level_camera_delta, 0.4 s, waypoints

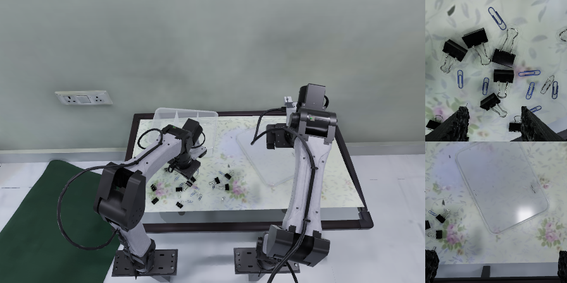R 208 634 433, 2 89 46, 100 -1 -1, 94. L -113 851 438, -1 100 5, 81 4 -58, 42. Camera 938, -1 83 56, 100 2 0

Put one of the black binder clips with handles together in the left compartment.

L506520492495502499501
